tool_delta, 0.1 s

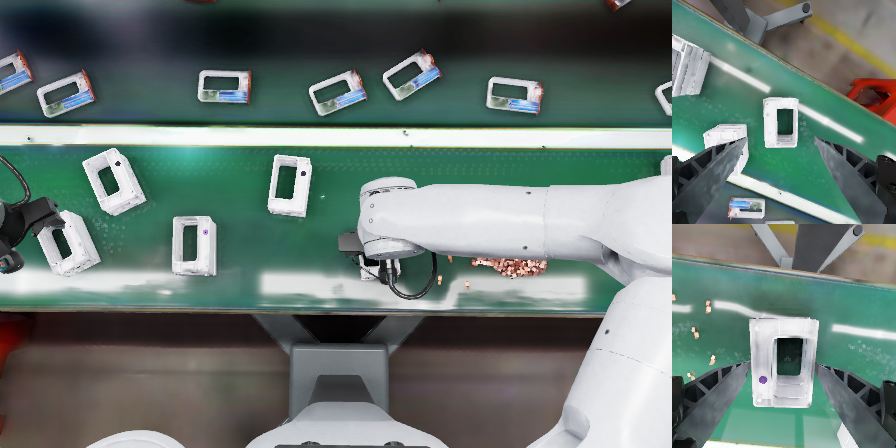R 74 947 135, -1 100 0, -100 -1 -9, 68. L -477 865 144, 0 100 0, -88 0 -47, 81. Camera 1000, 0 98 18, 100 0 0

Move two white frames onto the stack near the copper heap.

R500500500500500500514 L500500500500500500501
